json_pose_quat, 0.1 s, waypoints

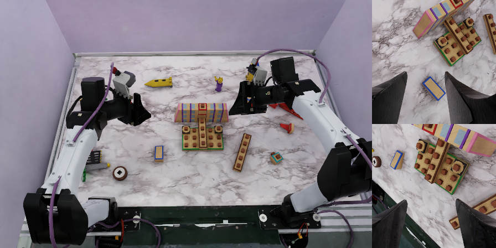R 320 -133 184, 31 68 -66, 36 -73 -58, 64. L 310 187 200, 57 -66 -49, -58 -75 32, 49. Camera -166 52 944, 50 -1 -87, -1 -100 0
{"right": {"position": [0.320, -0.133, 0.184], "rotation": [0.351, -0.903, -0.115, -0.218], "gripper": 0.064}, "left": {"position": [0.310, 0.187, 0.200], "rotation": [0.292, 0.839, -0.205, 0.411], "gripper": 0.049}}

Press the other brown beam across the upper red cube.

{"right": {"position": [0.301, -0.152, 0.191], "rotation": [0.224, -0.952, -0.003, -0.206], "gripper": 0.066}, "left": {"position": [0.284, 0.207, 0.207], "rotation": [0.203, 0.906, -0.139, 0.345], "gripper": 0.050}}
